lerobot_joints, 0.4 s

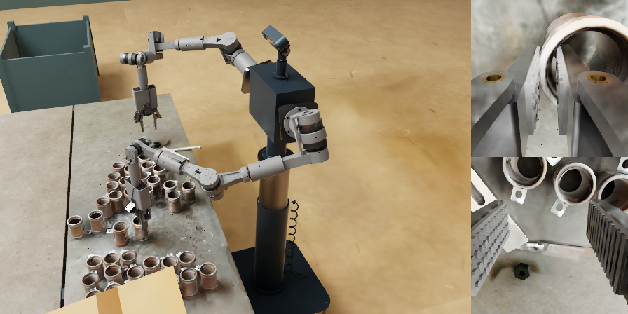R joints -24 51 52 -94 81 110 -34, 499 -292 231, 0 -1 -100, 100 5 0, 48. L joints 10 91 -42 -42 -63 95 -74, 620 174 92, -1 1 -100, 42 -91 -1, 9. Torso joints 232. Base. Camera 707 1475 1260, -27 -78 -56, -94 33 0
{"right_j1.pos": -24.4, "right_j2.pos": 50.7, "right_j3.pos": 51.8, "right_j4.pos": -94.2, "right_j5.pos": 81.4, "right_j6.pos": 109.8, "right_j7.pos": -34.0, "right_grip.pos": 60, "left_j1.pos": 9.5, "left_j2.pos": 91.3, "left_j3.pos": -42.1, "left_j4.pos": -42.3, "left_j5.pos": -63.4, "left_j6.pos": 95.2, "left_j7.pos": -74.0, "left_grip.pos": 11, "t1.pos": 232.1, "forward.pos": 0.0, "left.pos": 0.0, "turn_left.pos": 0.0}

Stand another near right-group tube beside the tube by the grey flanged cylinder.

{"right_j1.pos": -24.4, "right_j2.pos": 50.7, "right_j3.pos": 51.8, "right_j4.pos": -94.2, "right_j5.pos": 81.4, "right_j6.pos": 109.8, "right_j7.pos": -34.0, "right_grip.pos": 62, "left_j1.pos": 10.6, "left_j2.pos": 90.9, "left_j3.pos": -41.7, "left_j4.pos": -40.6, "left_j5.pos": -62.9, "left_j6.pos": 93.3, "left_j7.pos": -72.4, "left_grip.pos": 0, "t1.pos": 232.1, "forward.pos": 0.0, "left.pos": 0.0, "turn_left.pos": 0.1}
